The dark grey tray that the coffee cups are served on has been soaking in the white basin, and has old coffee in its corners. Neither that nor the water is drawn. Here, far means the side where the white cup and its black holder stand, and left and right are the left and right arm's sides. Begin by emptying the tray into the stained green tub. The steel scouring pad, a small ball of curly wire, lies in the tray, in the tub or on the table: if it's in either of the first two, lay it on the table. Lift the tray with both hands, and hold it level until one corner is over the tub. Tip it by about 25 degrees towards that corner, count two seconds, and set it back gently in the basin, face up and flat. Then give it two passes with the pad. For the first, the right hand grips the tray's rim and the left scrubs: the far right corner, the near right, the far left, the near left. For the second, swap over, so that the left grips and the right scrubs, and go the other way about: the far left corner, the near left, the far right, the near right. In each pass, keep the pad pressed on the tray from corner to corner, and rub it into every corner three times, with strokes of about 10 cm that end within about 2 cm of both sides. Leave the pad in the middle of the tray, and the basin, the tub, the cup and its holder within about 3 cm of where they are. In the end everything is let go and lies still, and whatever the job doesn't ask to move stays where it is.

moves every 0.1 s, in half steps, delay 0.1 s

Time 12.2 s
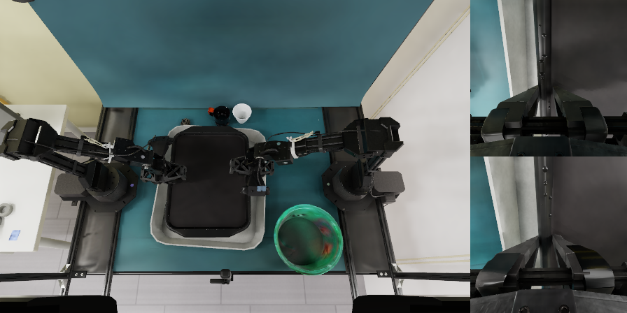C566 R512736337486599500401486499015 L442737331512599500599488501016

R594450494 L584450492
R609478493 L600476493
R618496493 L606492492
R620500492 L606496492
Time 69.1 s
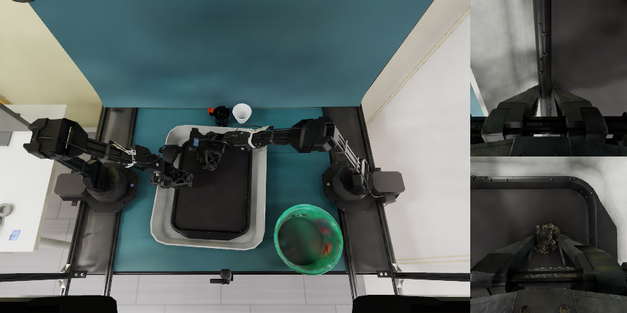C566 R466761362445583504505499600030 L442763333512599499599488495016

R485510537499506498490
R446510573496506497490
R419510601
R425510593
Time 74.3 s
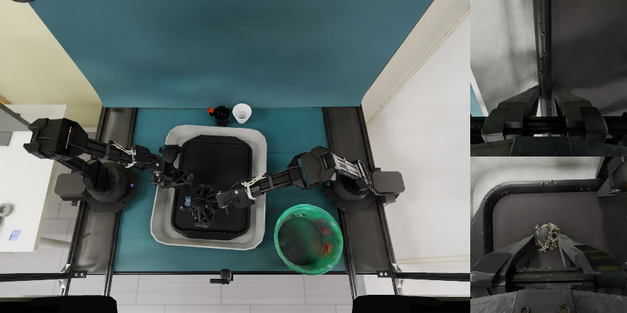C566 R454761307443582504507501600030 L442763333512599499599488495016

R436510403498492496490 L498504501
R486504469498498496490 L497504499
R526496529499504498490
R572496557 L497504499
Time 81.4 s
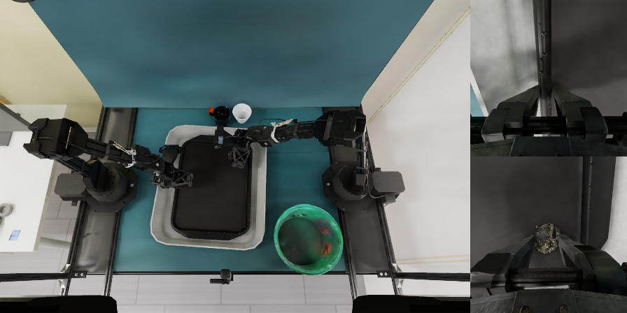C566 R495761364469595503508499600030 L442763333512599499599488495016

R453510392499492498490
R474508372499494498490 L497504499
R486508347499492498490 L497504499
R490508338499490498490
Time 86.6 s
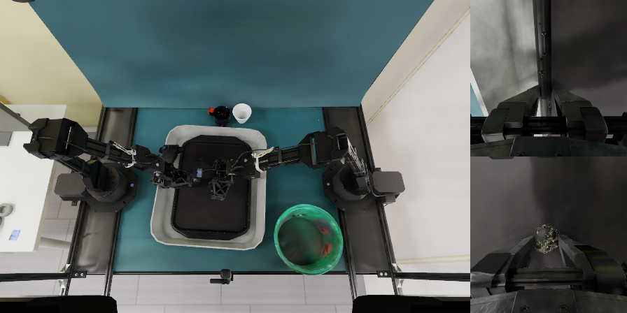C566 R477762334463593502507501600030 L442763333512599499599488495016

R497506511 L497504499
R498506513 L497504499
R498506510 L497504499
R497506511
R497498511
R498492513 L497504499
R497490511500500500523 L498502501498500501518
R497492511500500500523 L497504499498500501518
R496452509501500502518 L498472501500500500513
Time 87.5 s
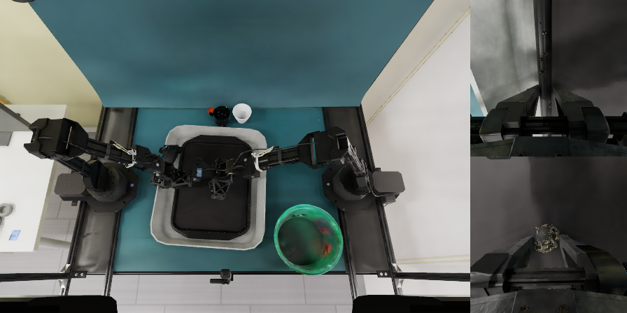C566 R478762335464593502507501600041 L442763333511599499599489495025

R493412499 L501436502
R516368492501498506500 L501394502
R538340491501498511500 L496372502
R572346487500498509500 L477366503
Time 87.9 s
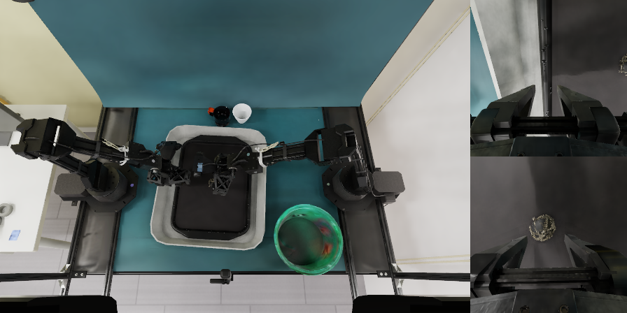C566 R482751337466594502508501600052 L441752333510599499599490494032

R596364486501498506500 L462368504
R595386484500498504500 L455386505
R586404487 L459404508
R550440488 L474442507
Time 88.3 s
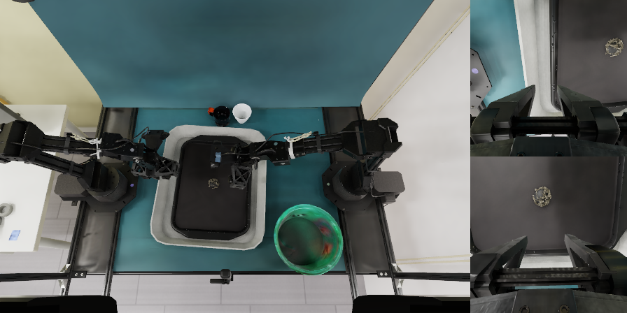C566 R498729336465594502508500600052 L434731333511599498599489494032

R520468487 L492472506
R503488489 L502490504
R499492489 L507492505
R497488490 L505492504
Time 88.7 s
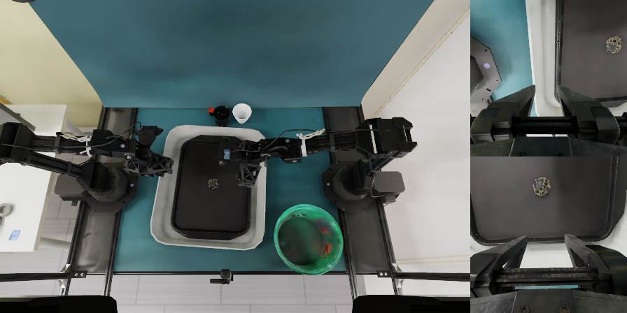C566 R503725336465594502508500600052 L431726333510599498599490494032

R496488488 L505494504
R497492490 L505496504
R496494493 L504496503
R496496497
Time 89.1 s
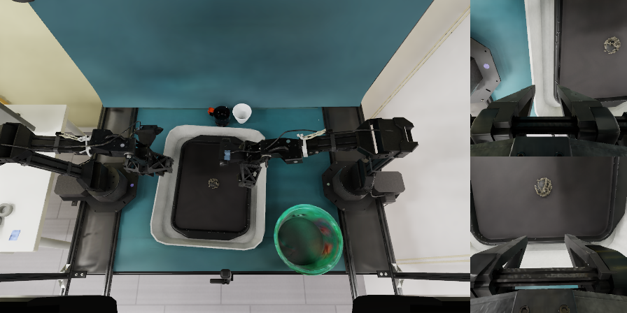C566 R503724335464593502507500600052 L432726333511599499599489494032

R497496499
R497496499
R497496499
R498496501
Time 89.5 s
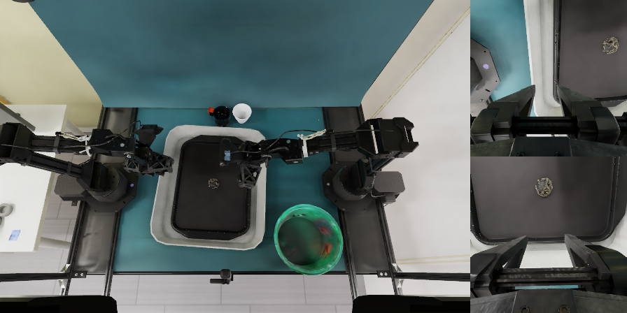C566 R503724335464593502507501600052 L432725333512599499599488494032

R498496501
R497498499
hold
hold
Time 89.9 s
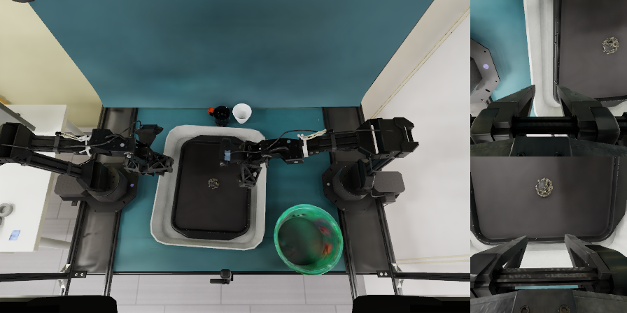C566 R503724335464593502507501600052 L432725333512599499599488494032

hold
hold
hold
hold
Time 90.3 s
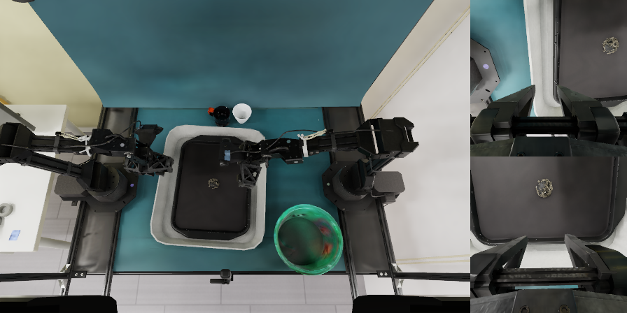C566 R503724335463593502507501600052 L432725333512599499599488494032

done
